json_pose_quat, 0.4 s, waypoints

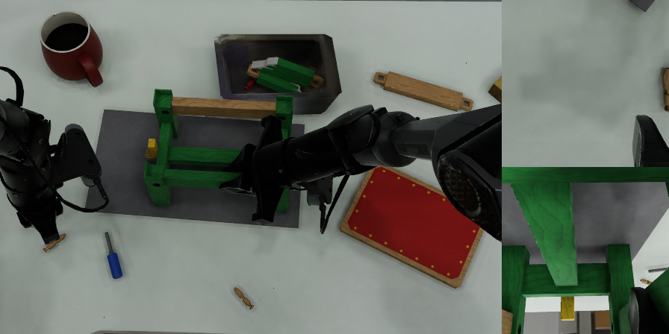R 336 57 88, 5 68 -73, -100 7 -1, 14. L 291 316 60, -10 8 -99, -88 -48 5, 21. Camera -23 23 955, 40 1 -92, 2 -100 0
{"right": {"position": [0.336, 0.057, 0.088], "rotation": [0.272, -0.635, 0.678, 0.250], "gripper": 0.014}, "left": {"position": [0.291, 0.316, 0.060], "rotation": [0.010, -0.858, 0.510, 0.065], "gripper": 0.021}}

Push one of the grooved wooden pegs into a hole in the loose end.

{"right": {"position": [0.334, 0.052, 0.082], "rotation": [0.266, -0.635, 0.681, 0.250], "gripper": 0.000}, "left": {"position": [0.270, 0.318, 0.049], "rotation": [0.019, -0.902, 0.428, 0.062], "gripper": 0.022}}
